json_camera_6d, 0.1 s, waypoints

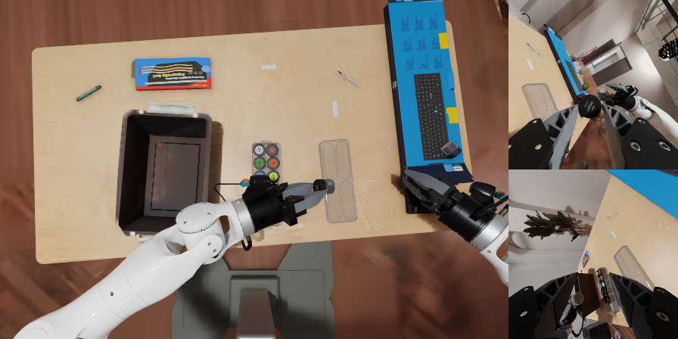R 321 22 680, -66 -60 46, 33 32 89, 53. L 131 43 674, 92 -33 21, 33 33 -88, 33. Camera 875, 1 -9 -100
{"right": {"position": [0.321, 0.022, 0.680], "rotation": [0.675, -0.738, 0.014, 0.328, 0.317, 0.890], "gripper": 0.053}, "left": {"position": [0.131, 0.043, 0.674], "rotation": [-0.219, -0.884, -0.414, 0.325, 0.334, -0.885], "gripper": 0.033}}

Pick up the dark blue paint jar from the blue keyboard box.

{"right": {"position": [0.411, -0.015, 0.724], "rotation": [0.727, -0.676, -0.115, 0.559, 0.487, 0.671], "gripper": 0.054}, "left": {"position": [0.081, 0.087, 0.720], "rotation": [0.113, -0.863, -0.493, 0.587, 0.458, -0.667], "gripper": 0.000}}
